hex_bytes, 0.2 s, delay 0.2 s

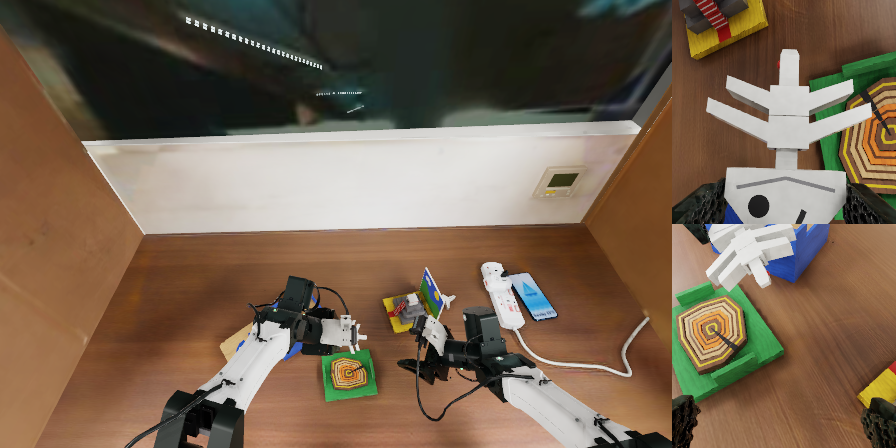R 153 763 318, -77 53 36, 42 0 91, 78. L -22 761 351, 54 80 25, -7 34 -94, 51. Camera 882, -2 72 69, 100 3 0

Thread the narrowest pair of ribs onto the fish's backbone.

7C687973874F7AA96F1B6800800800800800800895
